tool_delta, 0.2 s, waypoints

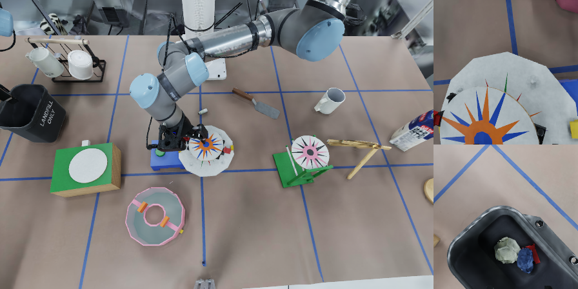R -680 607 444, 0 100 0, -74 0 67, 55. L -53 702 328, 34 94 -2, -94 34 5, 75. Camera 823, 4 91 42, 100 -4 0

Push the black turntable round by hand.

R500500500500500500501 L490498502500509524501
